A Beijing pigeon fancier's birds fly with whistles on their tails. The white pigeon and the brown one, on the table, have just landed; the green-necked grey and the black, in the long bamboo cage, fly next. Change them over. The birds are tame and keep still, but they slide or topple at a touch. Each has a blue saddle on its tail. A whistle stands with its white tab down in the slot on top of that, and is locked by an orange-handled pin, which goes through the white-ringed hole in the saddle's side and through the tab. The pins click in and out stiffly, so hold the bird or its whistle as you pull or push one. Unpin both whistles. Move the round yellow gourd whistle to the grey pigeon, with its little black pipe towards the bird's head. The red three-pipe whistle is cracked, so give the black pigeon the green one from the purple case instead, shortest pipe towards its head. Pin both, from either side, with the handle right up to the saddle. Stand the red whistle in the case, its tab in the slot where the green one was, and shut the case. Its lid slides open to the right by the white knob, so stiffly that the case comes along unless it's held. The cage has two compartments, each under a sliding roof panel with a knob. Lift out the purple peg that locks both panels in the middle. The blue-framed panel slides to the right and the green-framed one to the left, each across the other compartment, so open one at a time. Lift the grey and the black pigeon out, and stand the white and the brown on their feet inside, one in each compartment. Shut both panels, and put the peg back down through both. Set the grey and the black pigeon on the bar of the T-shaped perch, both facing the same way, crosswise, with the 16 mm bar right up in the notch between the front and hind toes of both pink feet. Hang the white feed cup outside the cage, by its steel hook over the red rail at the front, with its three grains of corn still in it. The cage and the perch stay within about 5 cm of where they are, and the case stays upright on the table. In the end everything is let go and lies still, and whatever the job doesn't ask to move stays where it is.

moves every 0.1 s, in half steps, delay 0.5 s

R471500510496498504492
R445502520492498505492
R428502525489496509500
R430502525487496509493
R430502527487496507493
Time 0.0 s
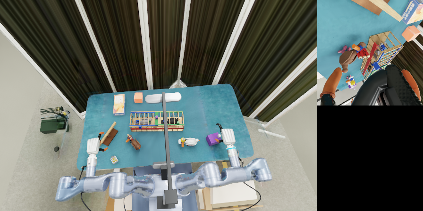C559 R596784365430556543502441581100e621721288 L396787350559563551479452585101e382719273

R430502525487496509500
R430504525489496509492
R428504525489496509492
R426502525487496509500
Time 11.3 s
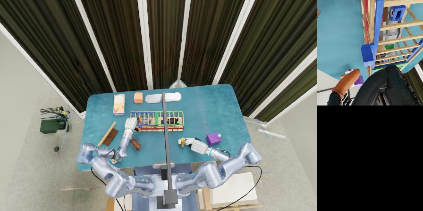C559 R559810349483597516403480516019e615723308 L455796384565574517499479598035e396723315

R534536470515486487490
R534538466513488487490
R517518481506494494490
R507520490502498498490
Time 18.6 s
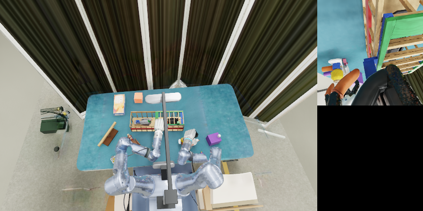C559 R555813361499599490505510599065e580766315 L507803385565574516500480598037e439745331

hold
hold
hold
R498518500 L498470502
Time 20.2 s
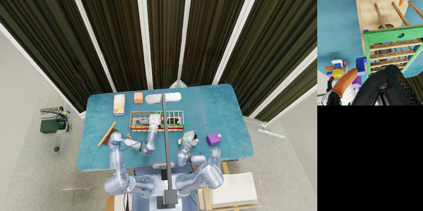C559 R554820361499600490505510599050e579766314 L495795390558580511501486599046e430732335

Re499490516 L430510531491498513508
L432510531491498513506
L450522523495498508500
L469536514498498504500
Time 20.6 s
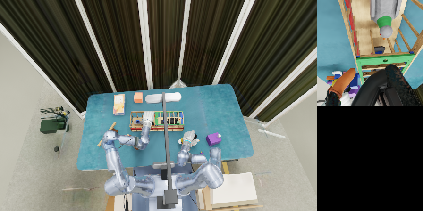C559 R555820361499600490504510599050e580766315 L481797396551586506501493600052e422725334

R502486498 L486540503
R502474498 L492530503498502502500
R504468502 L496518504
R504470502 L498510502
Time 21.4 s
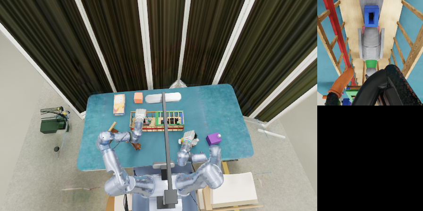C559 R554817361498599490504510599050e580764318 L464806403542591500500500600058e417723332

R502484500 L500504500
R504482502 L500504500
R502486502
R504492502
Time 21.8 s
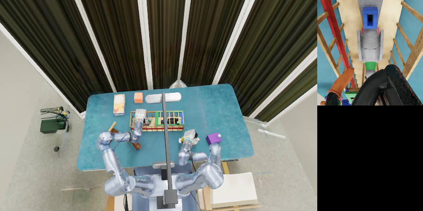C559 R555813361498599490504510599050e580762320 L464807404542591500500500600058e417723332

R504496500
R504498500
R504498500
R504498502
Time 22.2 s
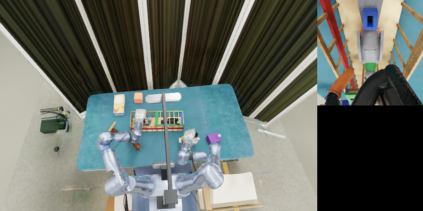C559 R554810361498599490504510599050e579762321 L464807404541591500500500600058e417724332

R504498502
R504498502
R504498500
R504498500
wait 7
R476502506500484500490 L500520498
R451504511498468500490 L500540498498498500500
R435504514498458502490 L500552494
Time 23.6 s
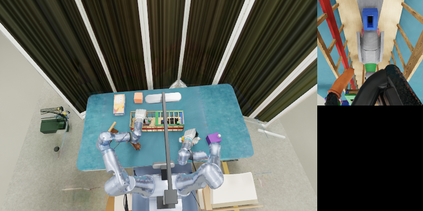C559 R555810361499600490504510599050e579762321 L464807404541591500500500600058e417725332

R437506510500458504490 L502552498
R443506508500458502490 L500542498
R445504508500458502490 L500530498
R451504507500458502490 L500512500500502502460
R452504505500458502490 L500504498500502502460
R458504503500458500490 L500500500500500500460
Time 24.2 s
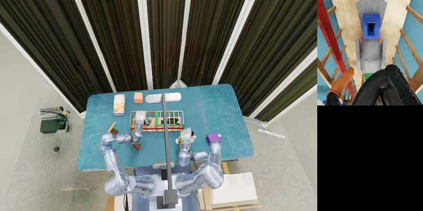C559 R547810362501599489484511598050e581759322 L464815404542591500499500600058e419729332

R460502503500458502490 L500500500500500500460
R464502502500458502490 L500500500500500500460
R468502500500460500490
R470502498500458500490e527440512
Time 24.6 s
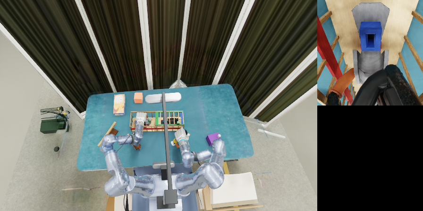C559 R537811364503599490457510589050e586754324 L464820403541591499500501600049e420733331

R470500498500458500490e527436510
R472500498500458498490 L500488500
R472500496500458500490 L500476500
R474502496500460500490 L500448504
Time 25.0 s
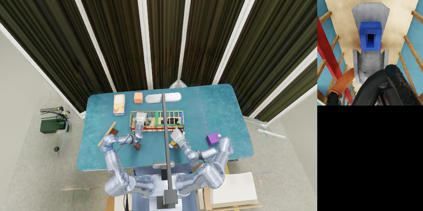C559 R530812364506599491433510574050e593744326 L464820403541591499500501600049e420733331

R476504496500462500490 L498428506
R482504497500474500490 L498440506
R488524497500482500490 L498442504
R490542497500486500490 L498438502
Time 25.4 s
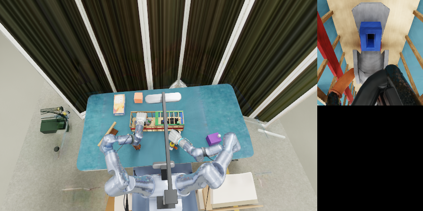C559 R524812364508599493415510552050e599733327 L464819403541591499500501600049e420732331

R490548493498488500490 L500432506
R490528493498492502490 L496456506
R492510495498498502525 L498464502
R494502498500500502525e496498506 L500466502
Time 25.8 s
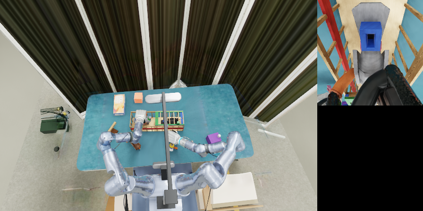C559 R521813364510599496406510533050e602728326 L464808403541591499500501600049e418724332

R494500498500500500521 L502464504
R498500500500498498506 L500474502
L498478502
Re504504494 L498480502
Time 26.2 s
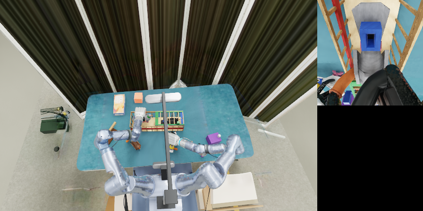C559 R520820364510599496404511527050e602733324 L464799403541591499500501600049e416716332

R498502496e504506494 L500480504
R496504494 L500480502
R496504494 L500480502
R496504494 L500480502
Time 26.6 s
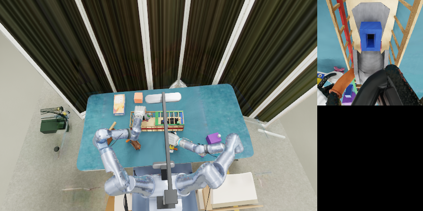C559 R520820364510599497404511527064e601732325 L464794403541591499500501600049e416712332

R496504494 L502486500
R496502496 L502492500
R496502496 L500496502
R498502498 L500496502
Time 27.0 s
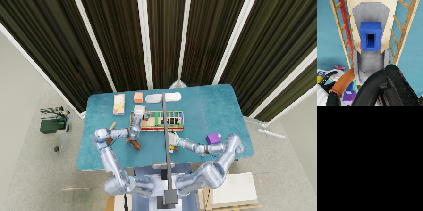C559 R520820364511599497404511527064e602733324 L464791403541591499500501600049e416710332

L500496502
R498502496 L500496502
R496500496 L500496502
R496500496 L500496502
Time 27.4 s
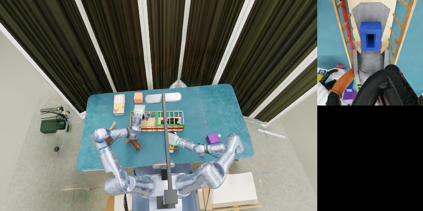C559 R520820364510599497404511527064e602733324 L464789403541591499500501600049e416709331

L498496502
L498496502
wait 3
L509498485500516500490
L516498467500532500490
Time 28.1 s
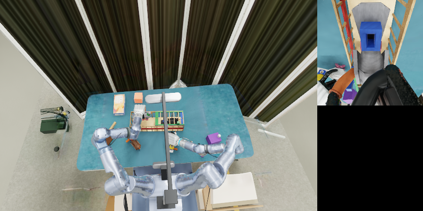C559 R520820364510599496404511527064e602733324 L464789403541591499500501600049e415708331

L517498459500538500490
L515496459500538500490
L517496461500540500490
L519498461500540500490
L519500459500538500490
L519502459500538500490
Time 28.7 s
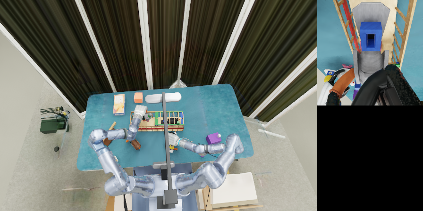C559 R519820363510599496404511527065e602733325 L466788399541591493514501599049e411707328

L519502459500540500490
L517504461500540500490
L517506461500538500490
L517506461498538500490
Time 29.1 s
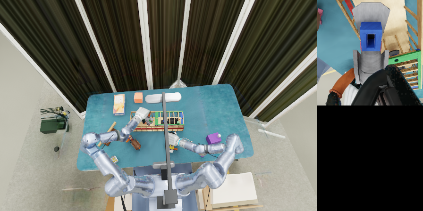C559 R519820363510599496404511527065e602733325 L470788391537591482541501591049e404705322

L521510457498540500490
L521512457498538500490
L523514457498538498490
L521514459498540498490
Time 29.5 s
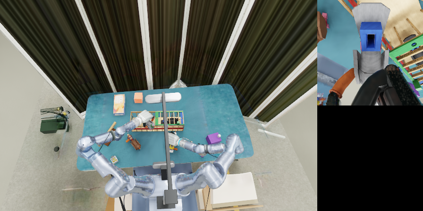C559 R519820363510599496404511527065e602733325 L474788383531591473565501576049e399707318

L521518457498540498490
L523522455498538500490
L525524456498538500490
L523526455498540500490
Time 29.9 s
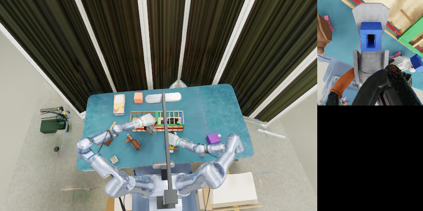C559 R519820363510599496404511527065e602733325 L478790376522591465583501556049e397710317

R500470502 L523530457498538498490e527544522
R500440502 L525532458496538498490e531546522
R503450510 L516522471498524500490
R506454524 L514518475498520500490
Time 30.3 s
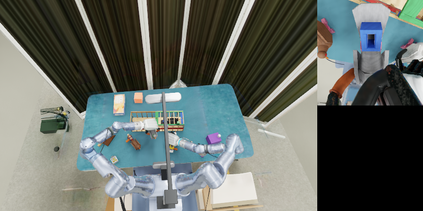C559 R519820363510599496404511527065e602732325 L481794368511591461595502531049e399716319

R504446534 L514522475498522500490
R499432544 L518528469496524498490
R500456528 L512518477498516498490
R500460528 L514524471498522500490
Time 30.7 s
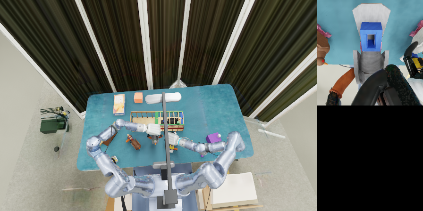C559 R519814363510599495404511525065e601726327 L485799360501591459600502506049e404723323

R500456530 L519534463498534500490
R500452536 L523542451496540500490
R500466526 L521538455496536500490
R501482514 L516526469498524500490
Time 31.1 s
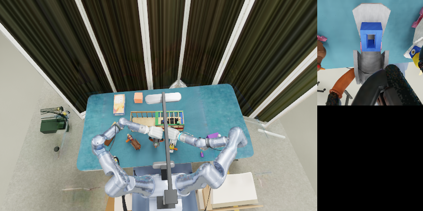C559 R519803369510599496404511527065e600715329 L487803356495591459600501491049e410727327

R501488510 L509526481498512500490
R502492506 L505530488
R501492508 L503530488498504500490
R502494506 L505524490
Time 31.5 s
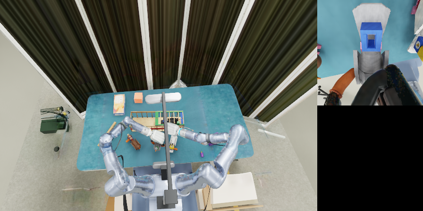C559 R518796374510599496404511526065e599707329 L490810350486591462595502469049e418732330

R502496506 L503520490498504500490
R500496504 L503516492
R502496506 L503514492498504500490
R502496506 L503514492
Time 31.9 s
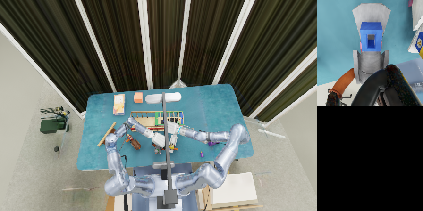C559 R518794375510599496404511526065e599705329 L492815347483591463592502461049e424736332

R502496506 L505516490
R502496504 L503512492
R502496504 L502506494498502502523
R502498504 L500502496498502500523
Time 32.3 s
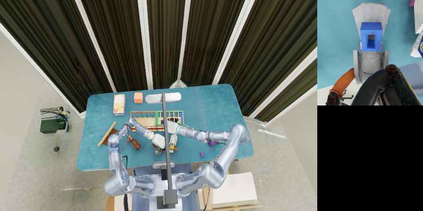C559 R518793375510599496404511526065e598704329 L492818347482591463591501459049e427738332

L502502494498502500519
L502502494498500500506
L502502494
L500502496
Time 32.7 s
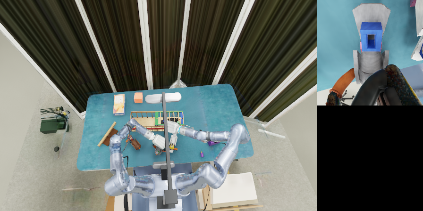C559 R518793376510599496404511526065e598704329 L492821346482591463591501459049e429740332

hold
L502500496
L502500494
L502500496
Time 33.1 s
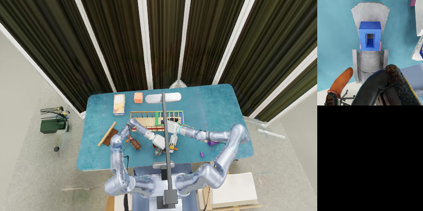C559 R518793376510599496404511526065e598704329 L493821346481591463591501458062e430740332

hold
hold
L500502496
L500502496
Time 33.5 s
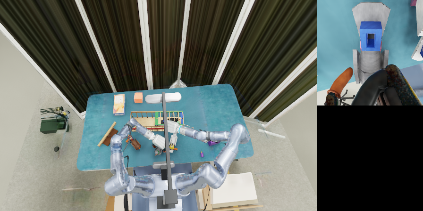C559 R518793376510599496404511526065e598704329 L493821346481591463591501458062e430740332

R519492521 L500478496
R539486545 L500452496500498500500
R539488545 L500454502
R530492532 L497478508498482504500
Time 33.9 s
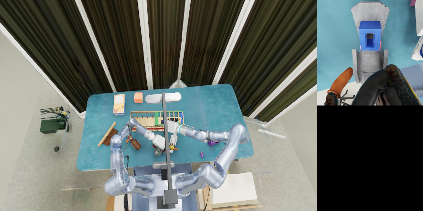C559 R518793376510599496404511527065e599704329 L493821346481591463591501458062e430740332

R526492528 L495494508494466506500
R526492528 L493498510495462508500
R519494519 L493496508495462508500
R511498513 L495496508498462506500
R509498511 L493498510495460508500
